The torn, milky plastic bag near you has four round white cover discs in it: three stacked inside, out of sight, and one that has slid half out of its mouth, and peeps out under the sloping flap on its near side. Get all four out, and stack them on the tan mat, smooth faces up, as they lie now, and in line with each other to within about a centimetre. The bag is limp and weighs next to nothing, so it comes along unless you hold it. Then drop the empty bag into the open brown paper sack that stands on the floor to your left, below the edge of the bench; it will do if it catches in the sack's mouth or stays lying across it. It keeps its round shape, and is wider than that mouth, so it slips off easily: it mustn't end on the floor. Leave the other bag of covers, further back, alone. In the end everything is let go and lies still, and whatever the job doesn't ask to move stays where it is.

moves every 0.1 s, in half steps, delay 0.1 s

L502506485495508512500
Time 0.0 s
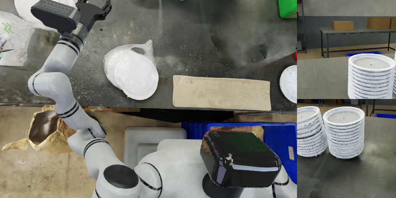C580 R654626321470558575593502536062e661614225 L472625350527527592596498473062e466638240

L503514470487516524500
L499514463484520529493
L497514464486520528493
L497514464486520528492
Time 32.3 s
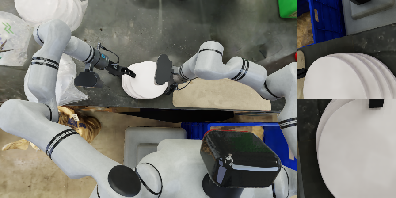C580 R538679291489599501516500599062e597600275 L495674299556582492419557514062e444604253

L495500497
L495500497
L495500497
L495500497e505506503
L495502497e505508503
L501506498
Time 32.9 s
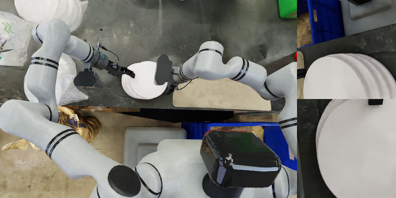C580 R538679291489599501516500599062e597600275 L494674299556583491418556514062e444604253

hold
R488500503
R479500505
R471500501
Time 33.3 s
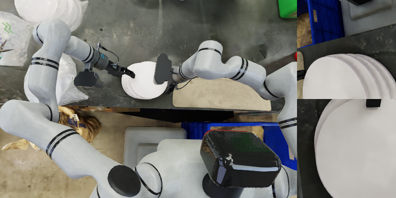C580 R538679292490600501516500599062e596599275 L494674299556583491418556514062e444604253

R464498503 L502500500
R458496504
R455496503 L502498500
R459496502
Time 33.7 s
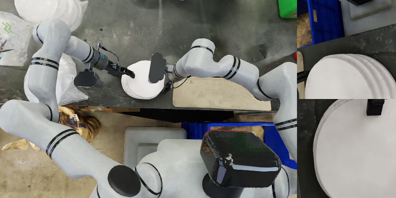C580 R534679293492600501516500599062e590598274 L494674299555583491418556513062e444604253

R459496502
R461496501 L504496499
R459494502502500508500 L506494499
R455494503502500508500 L508492498
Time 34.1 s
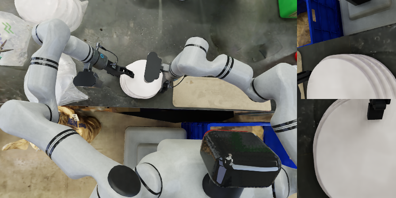C580 R531679293493600501516500599062e585597273 L493674299555583492418555513063e444604253

R459496502501500506500 L508492498
R461496501500500508500e487486497 L512492497
R459494500500500510500e489484499 L514490497
R455492503501498512500 L514490497
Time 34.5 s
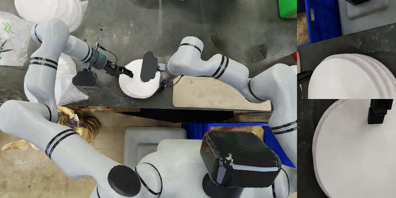C580 R530680294495600501517500599062e582595272 L492674299554584492417554513063e444604253

R455494503501498512500 L516490496
R459494502503500512500 L517490496499502494500
R461494501503500512500 L517490496499502494500
R467496500500500510500 L517490496499502494500
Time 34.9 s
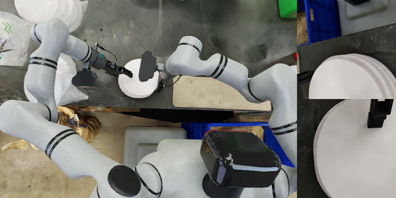C580 R528679294494600501517499599063e581594272 L492674299553584492417554512063e443604253

R469496499500500508500 L520490497499502494500
R469496499500500508500 L520492497501502494500
R469496499500498510500 L519492495501504494500
R469496499500498510500 L519492495499502494500
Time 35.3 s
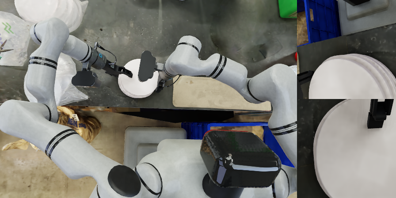C580 R528679294495600501517500599063e580594272 L492674299553584492417554512063e444604253

R471496499500500510500 L520490497499502494500
R471496499500500510500 L520490497499502494500
R471496501500500508500 L519492495501502494500
R473496500500500508500 L519492495501502494500
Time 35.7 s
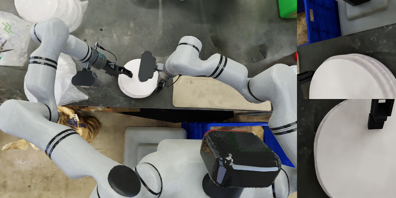C580 R528679294494600501516500599063e581594272 L492674299553584492417554512063e444604253

R473496500502500508500 L520492497499502494500
R473496500502500508500 L520490497499502494500
R473496500500500508500 L519490495499502494500
R473496500500498508500 L519490495501502494500
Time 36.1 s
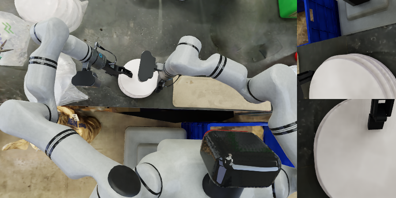C580 R527679294494600501517500599063e580594272 L491674299553584492417554512063e444604253

R473496500502500508500 L519490495501502494500
R473496500502500508500 L520490497498504492500
R473496500500498508500 L520490497498504492500
R475496500500500508500 L522492497499502494500
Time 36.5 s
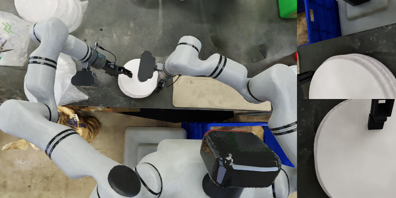C580 R527679294494600501516500599063e580594272 L491674299554584491417554513063e444604253

R477498499502500508500 L521492495
R480498501501500506500 L519492495501502494500
R480498501499500506500 L520492497501502494500
R484498500 L518494498501502494500
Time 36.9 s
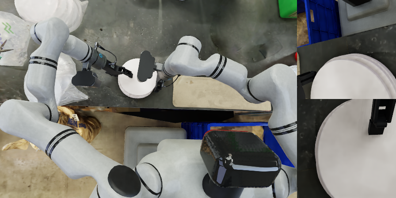C580 R526679294493600501516500599063e580594272 L492674299554584491417554513063e444604253

R484498500 L518494498
R484498500 L518494498
R496498499 L518494498
R510500498 L518494498
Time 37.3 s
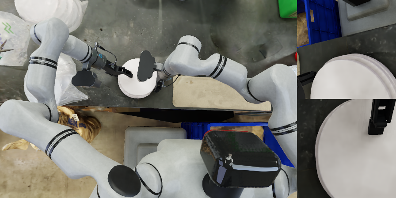C580 R526679294492600501516500599063e581594272 L492674299554584491417554513063e444604253

R520502499 L518494498
R525502500 L513496501
R519502502 L504500501
R513502503 L499504502
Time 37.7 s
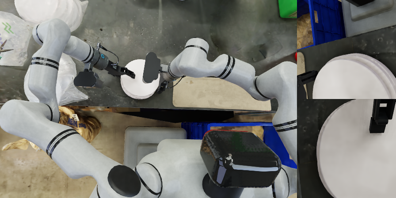C580 R529679293490599501516500599062e587595274 L495674298556582491419557513063e444605253

R500500502 L499506502
R490498502 L498506500
R484496502 L496506501
R481496498 L497506503
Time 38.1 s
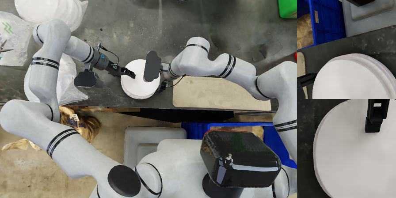C580 R529679294490600502516500599062e587595274 L495674298556582491419557514063e444605253

R485498498 L499504502
R483498498 L500506502
R477496499e487488497 L500506502
R473496500e485486498 L500504500
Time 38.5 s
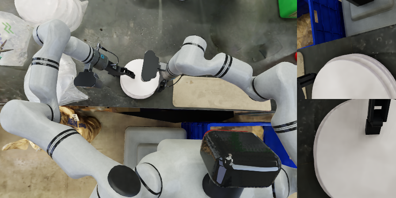C580 R529678294492600501516500599062e584594273 L494675298556582491419557513063e444605253

R469496499501500506500 L500504500
R463496501502500508500 L500502502
R466496502500500508500 L500500502
R467494502500500508500 L500498500
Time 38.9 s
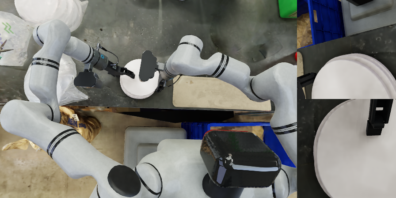C580 R528679294494600501516500599063e581592272 L494675299556582491419557513063e444605253

R469494499502500510500
R471496499502500510500 L504498499
R471496501500500510500 L504498499
R471496501500500508500 L504498499
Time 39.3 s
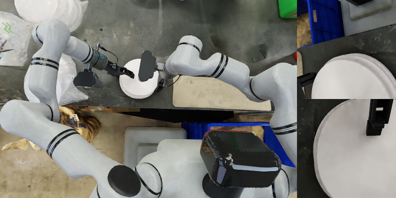C580 R528678294494600502517499599063e581592272 L494675299556583491418556513063e444605253

R471496501500500508500 L504498499
R471496501500500508500 L504498499
R484498500499500506500 L504500499
R494498499500500502500 L502502500
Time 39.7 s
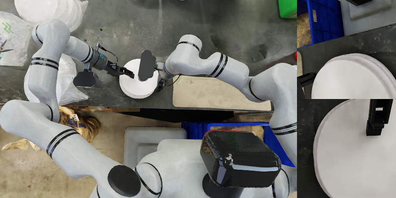C580 R528678294494600501516500599063e581592272 L493675299556583491418556513063e444605253

R510496498501498506500 L500500500499500494500
R526492496502498510500 L498498500498500490500
R531490501505490511500 L497498503497500488500
R528490505511480510500 L496496501497500488500
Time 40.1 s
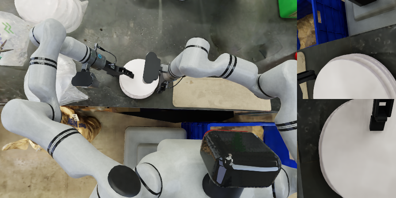C580 R530677293489599502513499599063e588593275 L493674299560580490422561513063e445605254

R517490504513474509500 L499498502498500492500
R514490505515470509500 L499500502
R510490506516470508500 L499502504
R509490504516470506500 L497502503
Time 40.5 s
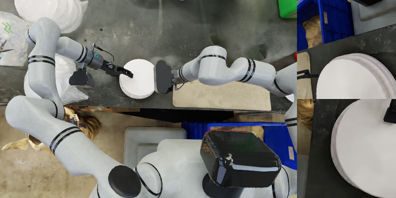C580 R532675293481598509493490599063e600594277 L493674299564576489425565512063e446606256

R509490504516470506500 L495504503
R509488504516470508500 L495504503
R512488505515470509500 L495506503
R512490505514470507500 L495508503
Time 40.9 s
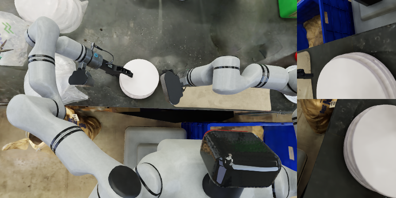C580 R534672292473595515470477593063e609594277 L493674299564576489425565512063e447606257

R511490503516472506500 L495508503
R509490502516470508500 L495508503
R501494506515470509500 L494508501
R496500507515472509500 L494508501
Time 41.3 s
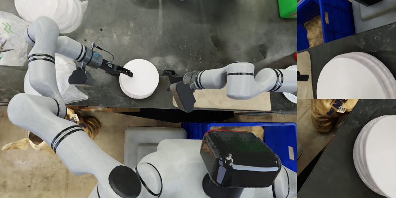C580 R535670293462591518449463578063e618595276 L493674300564576489425565513063e447605257

R489502505515470509500 L494508501
R486504503514470507500 L494508501
R485504506516470506500 L494508501
R484504504516470508500 L494508501
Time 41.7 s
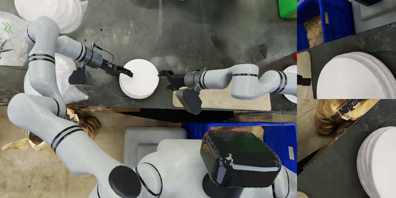C580 R532670293454587518436453561063e623597274 L493674300564576489425565513063e447605257

R486502503515470509500e521524486 L494508501
R486504503515470509500 L494508501
R483504504513472509500 L494508501
R482506502512470507500 L494508501
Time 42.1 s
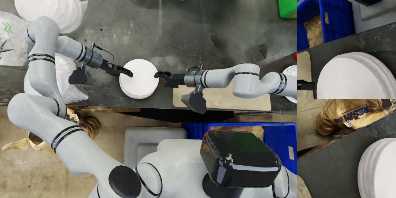C580 R528671294444581516426442535063e627601272 L493674300564576489425565513063e447605257

R482504502512472507500 L494508501
R484506502512472507500 L494508501
R486510501508482506500 L494508501
R490512500501494504500 L494508501
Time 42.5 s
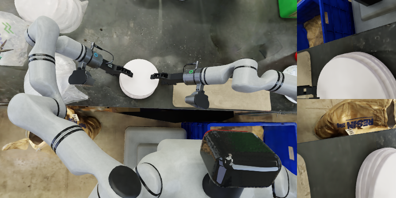C580 R525671295438578512424437515063e628602271 L493674300564576489425565513063e447605257

R489512499 L494508501
R492512500500498500500 L494508501
R492512500 L494508501
R490512500 L494508501
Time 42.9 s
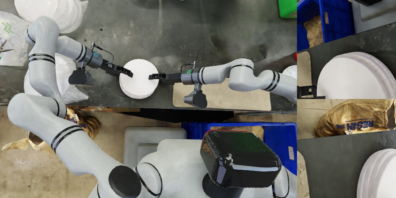C580 R524673295437577510424436513063e627604271 L493674300564576489425565513063e447605257

R492508502 L494508501
R496504501 L494508501
R500504500 L494508501
R502504500 L494508501
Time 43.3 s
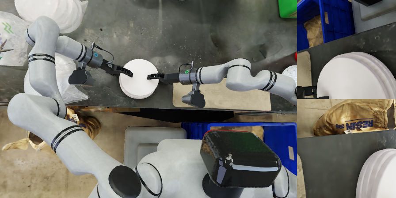C580 R522674295437577510424436512062e626604271 L493674300564576489425565513063e447605257

R502504500 L494508501
R502504500 L494508501
L494508501
L494508501
L494508501
R511488512500506500500 L492504502
R522474523500512500500 L492502502
R520472549502518500500 L492500500
R512480567502520500500 L492500500
R504484557502514500500 L492500500
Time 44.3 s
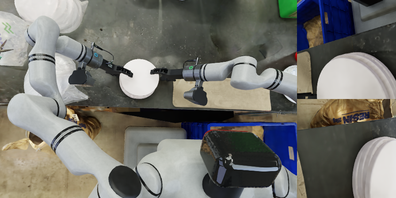C580 R525671301438577516426436520062e627602271 L493674299564576489425565513063e447605257

R495486555500516500500 L493500498
R486488561500520500500 L493500498
R485488547502514501500 L494500499
R468494530500510502500 L494502501
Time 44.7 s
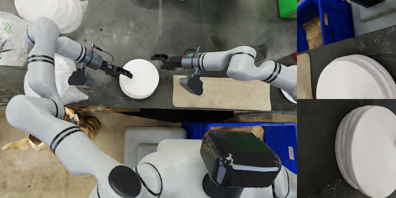C580 R524668314441577525429436530062e622601273 L492674298564576488425565513063e447606256

R458498529500512500500 L494502501
R454494524500508502500 L496502501
R472496511e472508503 L494502501
R477498508500504500500 L494502501
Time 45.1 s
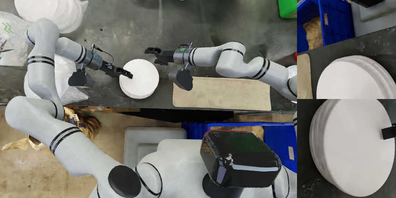C580 R518668319442577528431436534062e615600275 L493674298564576489425565513063e446606256

R475500506500506500500 L494504501
R475498506502504500500 L494504501
R481498505500504500500 L495504503
R487498497 L497506503
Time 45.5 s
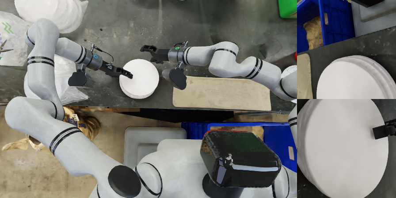C580 R514668321444577531433436537062e610601275 L492674298564576489425565513063e446606255

R489500490 L496506501
R494500491 L496506501
R493500489 L496506501
R494498491 L496506501
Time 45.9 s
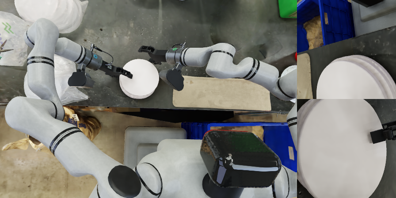C580 R512668320444577531433436538062e609601275 L492674298564576489425565512063e446606255

R493498489 L496506501
R494500491 L496506501
R494500493 L498506500
R497500495 L496506501
